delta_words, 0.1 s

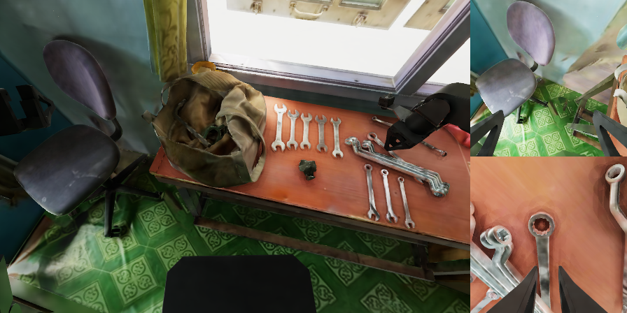R 439 481 317, -1 100 2, 85 0 53, 23. L -392 291 265, -17 65 74, 97 0 23, 99. Base. Camera 501, 1 87 50, 100 -1 0

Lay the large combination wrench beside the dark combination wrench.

R left 1 down 4 near 1 tipaway 0 open 1 L right 0 tipaway 0 close 1 B500500500
